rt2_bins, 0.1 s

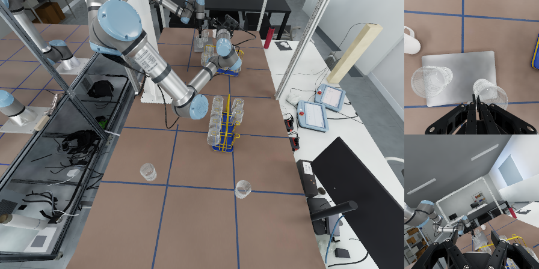R 479 64 526, 1 100 0, 87 -1 -50, 88. L 306 750 118, 0 -6 -100, -1 -100 6, 6. Camera 403 -1122 1004, -2 57 -82, 100 5 1

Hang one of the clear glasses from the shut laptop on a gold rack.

0 128 128 128 128 128 128 1 128 128 129 128 128 128 255
